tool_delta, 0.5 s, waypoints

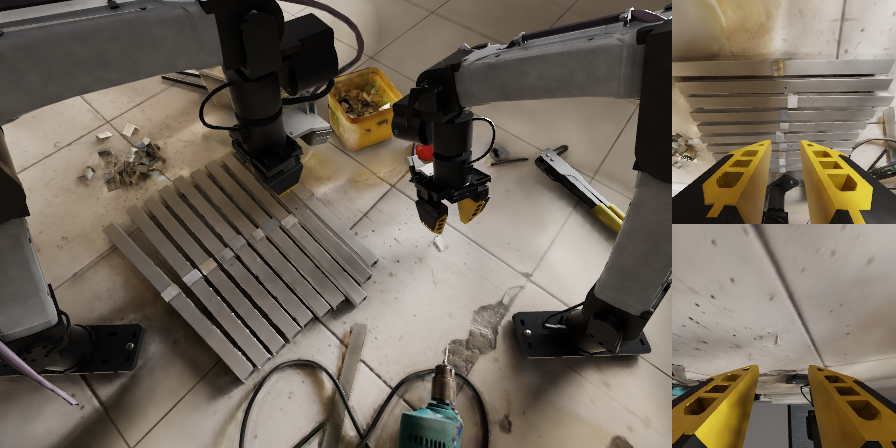R 208 496 280, 20 88 -42, 92 -2 38, 48. L -94 405 304, -2 100 -3, 68 -1 -74, 28. Camera 547, 1 87 49, 100 -1 0

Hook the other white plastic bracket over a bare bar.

R513489504491500479501 L500500500500500500499
